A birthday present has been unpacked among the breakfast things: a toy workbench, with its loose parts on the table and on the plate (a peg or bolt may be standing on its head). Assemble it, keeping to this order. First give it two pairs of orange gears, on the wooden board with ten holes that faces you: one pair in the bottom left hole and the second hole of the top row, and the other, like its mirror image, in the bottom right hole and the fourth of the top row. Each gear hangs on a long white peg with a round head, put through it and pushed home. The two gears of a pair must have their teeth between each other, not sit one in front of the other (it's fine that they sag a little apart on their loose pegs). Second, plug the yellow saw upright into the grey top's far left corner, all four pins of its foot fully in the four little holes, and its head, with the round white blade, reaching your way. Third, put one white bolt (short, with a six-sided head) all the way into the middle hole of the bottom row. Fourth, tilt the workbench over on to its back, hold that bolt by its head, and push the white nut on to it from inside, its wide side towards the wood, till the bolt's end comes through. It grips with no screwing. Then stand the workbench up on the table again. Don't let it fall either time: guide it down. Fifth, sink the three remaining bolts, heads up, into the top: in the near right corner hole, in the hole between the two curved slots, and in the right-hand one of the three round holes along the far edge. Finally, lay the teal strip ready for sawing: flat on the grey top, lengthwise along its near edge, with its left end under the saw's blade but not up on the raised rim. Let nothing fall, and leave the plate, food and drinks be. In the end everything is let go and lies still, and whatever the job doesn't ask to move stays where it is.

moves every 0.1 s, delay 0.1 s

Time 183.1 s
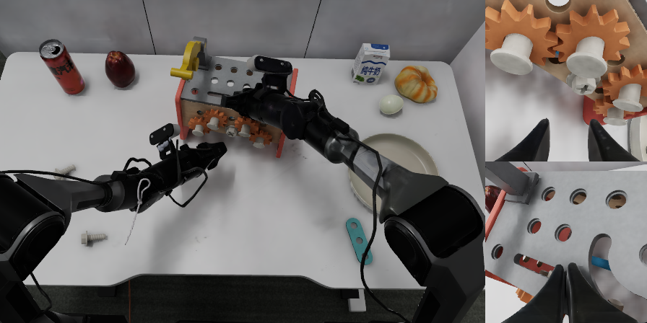C566 R498671360452562562587545521000 L490690342559551562567426497026

R514465470514506508500 L485509494508502512500
R509465480513505508500 L489507495506501509500
R511471483512506507500 L489507496506501509500
R515473484511508507500 L486508497507500510500
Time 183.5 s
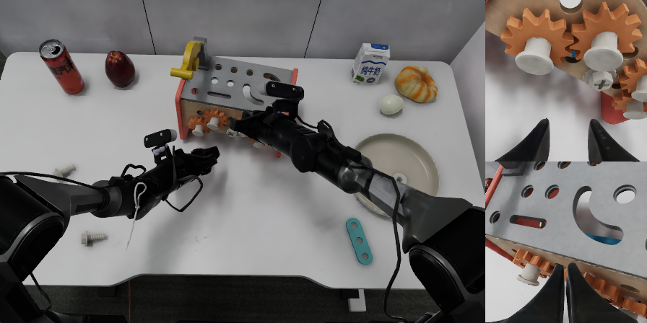C566 R503673349454560566587545519000 L486692342555552565574434490026

R520477480511510507500 L483511496508500513500
R514474489511508506500 L487510496505500510500
R516479493510509505528 L488510497505500510500
R518484494509510504528 L487509499506500511500
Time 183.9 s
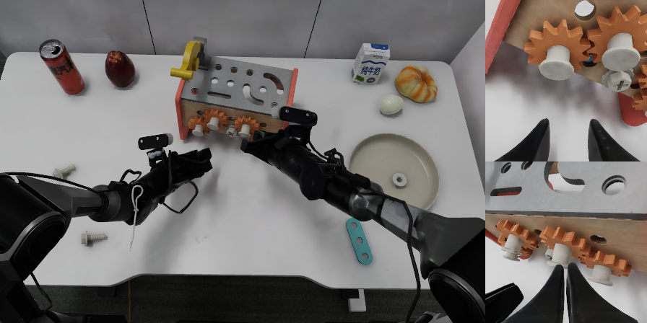C566 R509676341459559569588546513009 L481694342549552570581443485026

R523491490508512503519 L484510500507500513500
R516485496509509503500 L488509499505500510500
R516488500509510500500 L488508500505500510500
R517493503510511498500 L487508503506499511500
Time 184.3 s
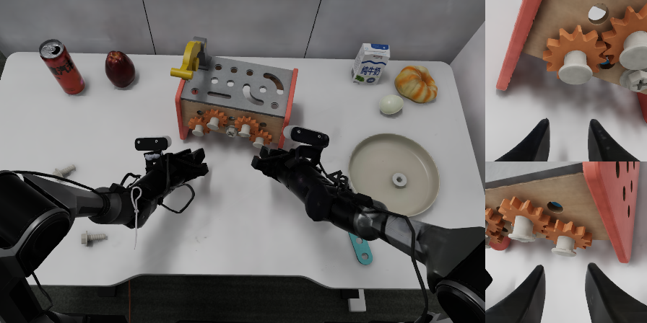C566 R515683335467561572590543505027 L477695343544552574587454481026

R522501502509513496500 L485509505508499513500
R516496505509510498500 L488508502505499510500
R513500510510510494500 L487508505506499512500
R512506513511511489500 L486509509508499515500
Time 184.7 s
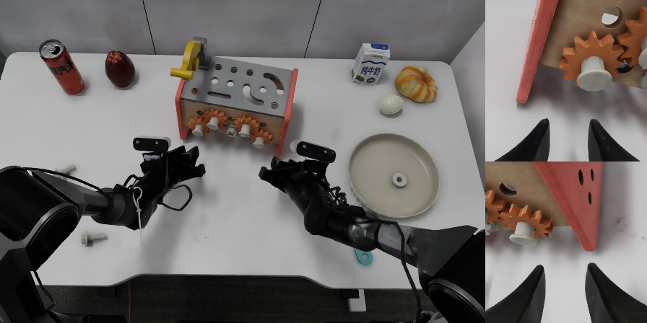C566 R521690333478563575593536496027 L474697346537550578591465479026

R509501513511510491500 L488508508507499513500
R506501517513509489500 L488507513508498515500
R501499520515507487500 L490505517509498515500
R498494520514505490500 L492504515508499513500
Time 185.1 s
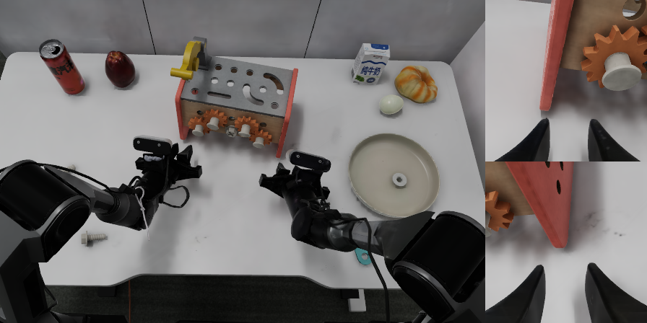C566 R525700334495563578597520490027 L469700350528548583596483478026

R494489520515504491500 L494504512506499511500
R490486520516503492500 L496503510505499509500
R489486520516503492500 L496503509505499509500
R490484518515503494500 L497503507504500508500
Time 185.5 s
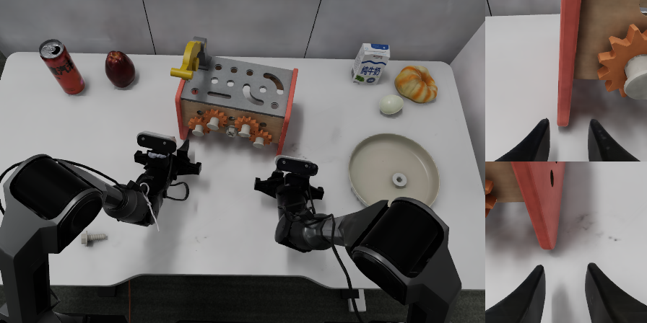C566 R525705336505557582599506490027 L468702354522545586597495478026

R490482516514502496500 L499501504503500505500
R489481515513502497500 L500500502
R488480515513501497500
R488480514513501497500
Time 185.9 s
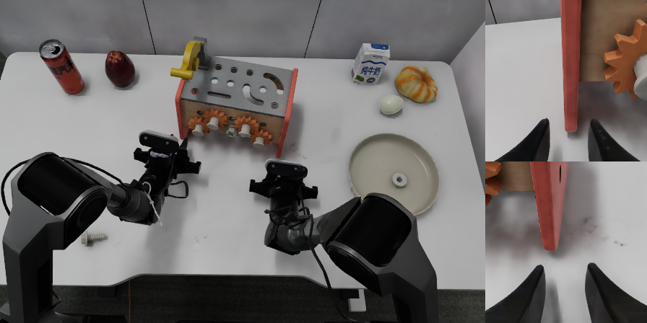C566 R524708338509552585600499490027 L467702355521544587597500477026

R489480514513501497500
R490478512511501499500
R491476511510502501500
R492474511509502503500
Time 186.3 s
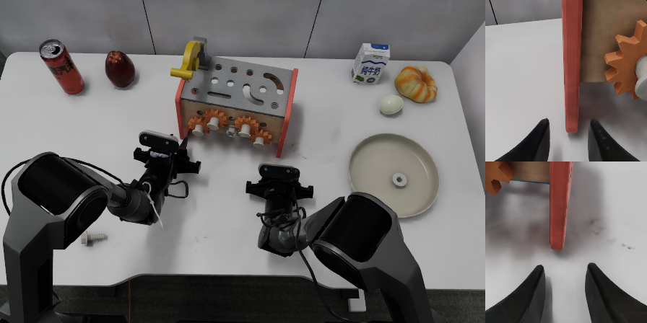C566 R523710339511549586599493491027 L467702355520544588597500478026

R493474511509502504500
R493474510509501504500
R493474510509502504500
R494477509508501503500
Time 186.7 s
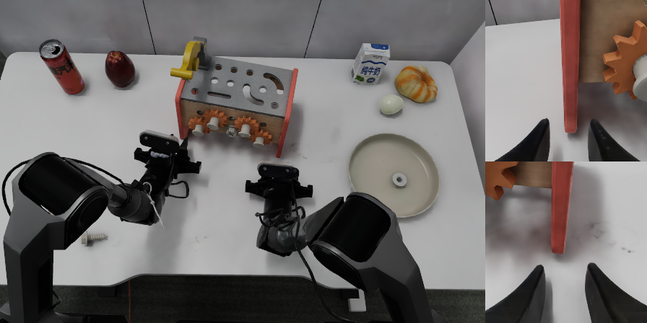C566 R522708340512547588599494490027 L467702355520544588597500477026

R495483506505501503500
R498491503503500502500
R499497501
hold
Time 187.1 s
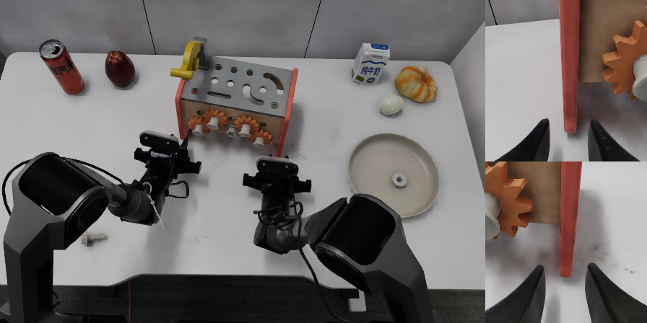C566 R521704342511542590599496489027 L467702355520544588597500477026

hold
hold
R500503507500502500500 L502503507500499499500
R502506513500503501500 L503506513
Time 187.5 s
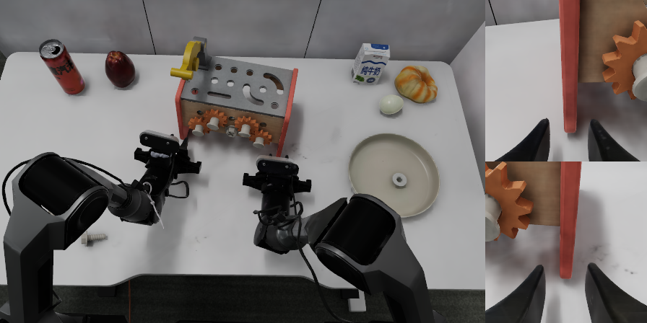C566 R521703342511542590599497489027 L468702355520544588597500477026

R503508516500504501500 L503508516501498499500
R506510511499504500500 L500507511
R505510509499503499500 L498506509
R505509509499503500500 L497505509
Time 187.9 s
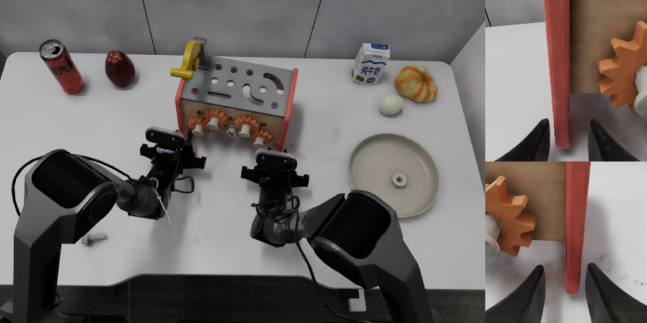C566 R520704346513541590599499486027 L470704359520542588598499478026

R506510509499503500500 L498505509500498500500
R506510509499503500500 L498506509
R505510509499503500500 L498506508500499500500
R505509509 L498505508
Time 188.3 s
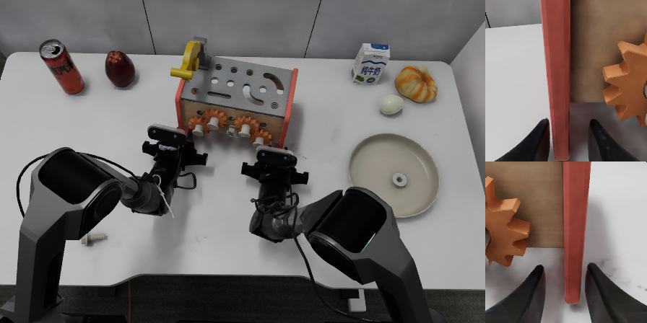C566 R521705349515540590599500484027 L470706362520541589598499479026

R505509508499502499500 L497505507500499499500
R504508505 L497503505
R503507503 L497502503
R503506501 L498500502
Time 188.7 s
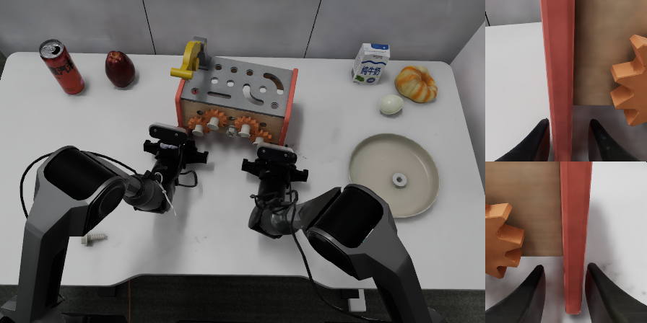C566 R521706351516540590598501483027 L470707363519541589598499480026

R503506501 L498499502
R504506501 L498499501
R503505501 L498499501
R502504501 L498499501
R501502500
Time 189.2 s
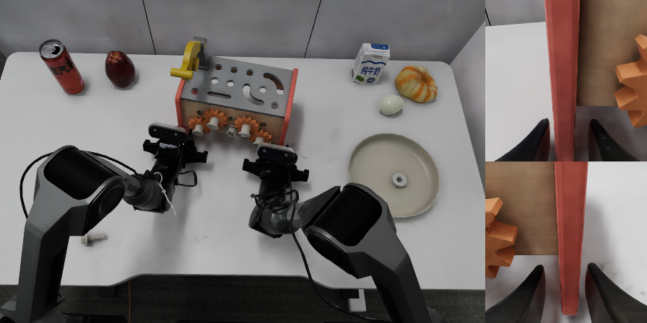C566 R522707351517541590598500482027 L470707363519541589598499480026

hold
hold
R500501499500500500495 L500500500500500500495
R500501499500500500495 L500500500500500500495
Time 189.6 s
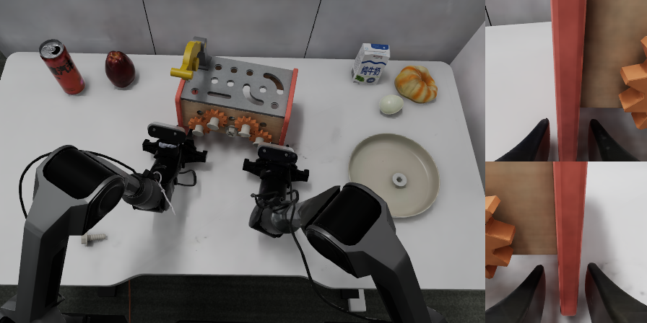C566 R522707351517541590598499482026 L470707363519541589598499480023

R500501500500500500494 L500500500500500500494
R500501500500500501494 L500500500500500500494
R499501499500500501494 L500500500500500500494
R500500499500500500494 L500500500500500500494
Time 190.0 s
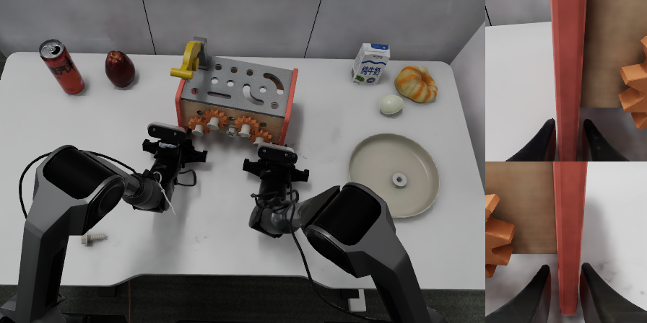C566 R522707351517541590598499482017 L470707363519541589598499480015

R500500500500500500494 L500500500500500500495
R500500500500500500495 L500500500500500500495
R499500499500500500495 L500500500500500500495
R499500499500500500495 L501500500500500500495
